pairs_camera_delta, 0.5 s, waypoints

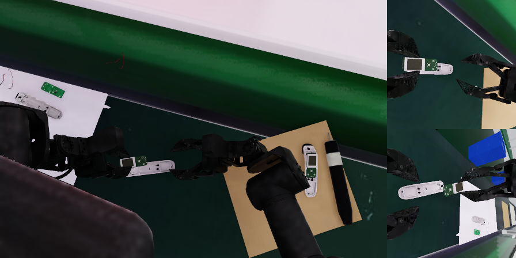R -61 90 872, -84 13 52, 6 -95 32, 50. L -181 90 832, 42 17 89, 25 92 -29, 26. Camera 945, 0 -19 -98

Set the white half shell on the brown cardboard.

R: position x=-13 y=+11 z=+9 rotation rx=+8.0 ry=+9.7 rz=-14.3 grip=+1 | L: position x=+8 y=+17 z=+9 rotation rx=+5.3 ry=-4.3 rz=+5.5 grip=-26
